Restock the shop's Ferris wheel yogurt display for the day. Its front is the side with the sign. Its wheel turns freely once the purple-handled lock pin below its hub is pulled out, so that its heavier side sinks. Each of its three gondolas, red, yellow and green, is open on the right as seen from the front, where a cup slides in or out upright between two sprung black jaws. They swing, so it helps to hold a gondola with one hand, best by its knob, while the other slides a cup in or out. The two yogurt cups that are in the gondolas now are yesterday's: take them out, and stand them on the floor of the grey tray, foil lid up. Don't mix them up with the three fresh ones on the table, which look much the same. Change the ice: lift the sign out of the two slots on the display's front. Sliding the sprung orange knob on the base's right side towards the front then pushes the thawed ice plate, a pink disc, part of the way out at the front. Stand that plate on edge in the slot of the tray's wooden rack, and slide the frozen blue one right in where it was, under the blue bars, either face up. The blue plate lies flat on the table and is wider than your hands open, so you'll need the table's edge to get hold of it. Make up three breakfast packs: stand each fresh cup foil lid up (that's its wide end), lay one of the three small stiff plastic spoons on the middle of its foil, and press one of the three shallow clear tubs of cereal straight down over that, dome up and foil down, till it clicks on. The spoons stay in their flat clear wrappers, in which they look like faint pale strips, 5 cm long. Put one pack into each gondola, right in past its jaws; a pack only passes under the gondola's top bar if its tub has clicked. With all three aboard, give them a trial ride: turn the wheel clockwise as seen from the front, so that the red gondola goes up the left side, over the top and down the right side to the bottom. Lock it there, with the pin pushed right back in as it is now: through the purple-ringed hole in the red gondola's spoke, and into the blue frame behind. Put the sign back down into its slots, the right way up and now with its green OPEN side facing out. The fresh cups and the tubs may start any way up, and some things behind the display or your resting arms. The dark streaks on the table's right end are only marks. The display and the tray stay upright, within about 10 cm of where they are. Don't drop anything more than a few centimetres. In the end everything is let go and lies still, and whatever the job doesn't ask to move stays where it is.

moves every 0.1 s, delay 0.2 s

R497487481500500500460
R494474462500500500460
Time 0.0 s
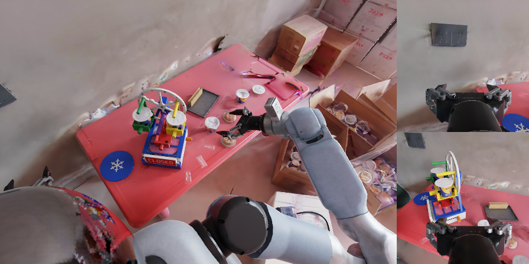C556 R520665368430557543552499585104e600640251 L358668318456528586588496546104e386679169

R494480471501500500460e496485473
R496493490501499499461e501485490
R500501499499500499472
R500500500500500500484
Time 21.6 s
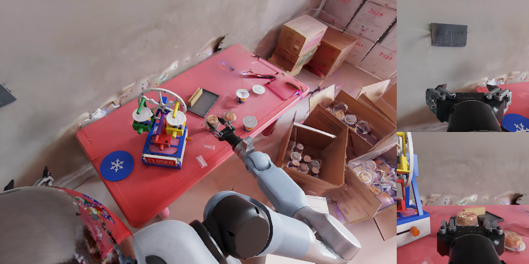C556 R514704402441507580581501559054e590666263 L358668318456528586588496546104e386679169

R501510499
R500507499
R500506499
R501506499
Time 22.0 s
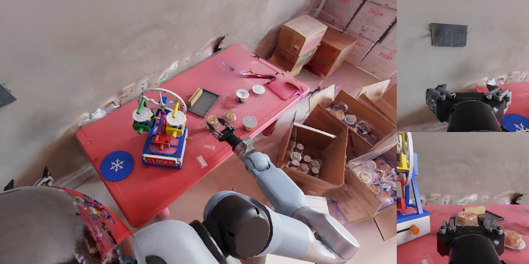C556 R514705402441507580581501559054e590666263 L358668318456528586588496546104e386679169

R501506499
R501506499
R501506499
R501506499
R501506498
R501506498
R501507498
R501508499
R501508499
R501508498
R501508498
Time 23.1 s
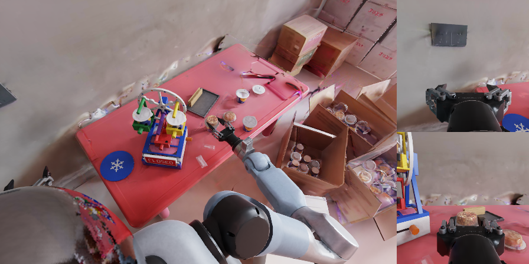C556 R514705402441506580581501559054e590666263 L358668318456528586588496546104e386679169

R501508498
R501508498
R501508498
R501508498
R501508498
R501494498
R501480498
R506466492
R509455486
R511456482
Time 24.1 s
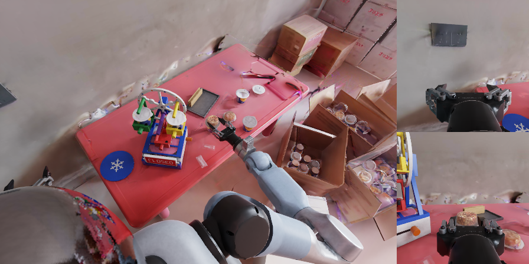C556 R515702401441509580581501559054e591664261 L358668318456528586588496546104e386679169

R511456481
R506471489
R500487496
R498496499
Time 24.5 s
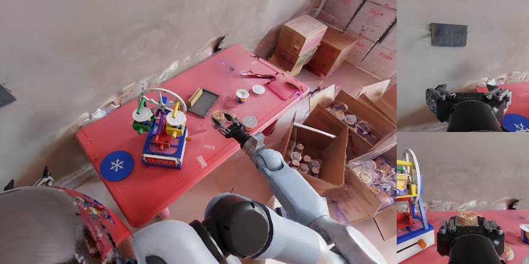C556 R520686395441509580581501559054e595656253 L358668318456528586588496546104e386679169

R499497500
R500497500
R500497501
R500497501
R500497500
R500497500
R500497501
R500497501
R500497501
R500497500
R500497500
R500497501
R500497501
R500497500
R500497500
R500497501
R500497501
R500497500
R500497500
R500497500
R500498500
R500498500
R500498500
R500498500
R468499488500492500490e496509504
R403499458499473501490e487528512
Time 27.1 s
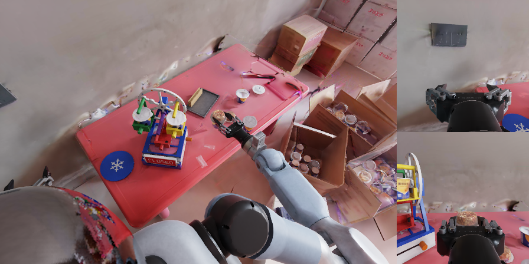C556 R520685394441509580581501559054e594656252 L358668318456528586588496546104e386679169

R358493429500460501490e478543520
R410489453501475502490e484529514
R448488469501485502490e489518510
R476497484500492500490e495509505
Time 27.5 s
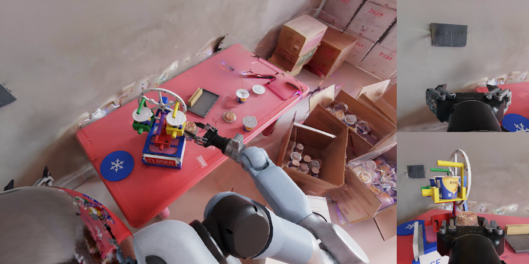C556 R485685376417509554555501584054e590664256 L358668318456528586588496546104e386679169

R487496492501496501490
hold
hold
hold
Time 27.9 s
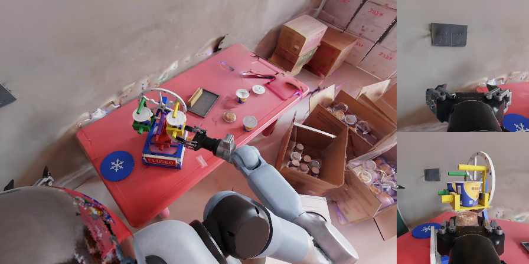C556 R475683370411508546546501589054e588668258 L358668318456528586588496546104e386679169

hold
L500498500500500500460
L500495500500500500460
L500495500500500500460e488489499
L500496500500500500460e489489498
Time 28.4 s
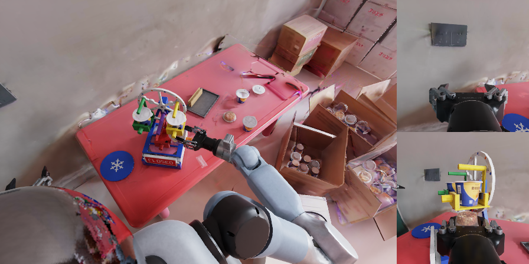C556 R475683370411508546546501589054e588668258 L358668318457528585589496546085e386678169

L500499500500500501469
L501500500500500500482
L501500500500500500494
hold
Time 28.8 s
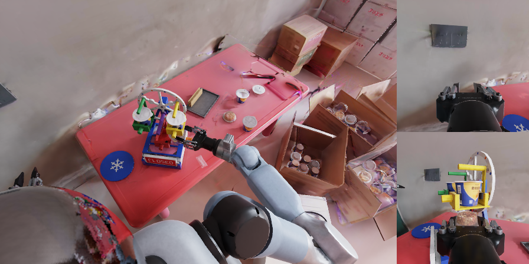C556 R475683370411508546546501589054e588668258 L358667318456528585588496547036e383676169

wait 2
L506503504500501498500e500501502
L521514516500505492500e499505510
L542528531500510485500e498510521
L564537544500515479500e497513531
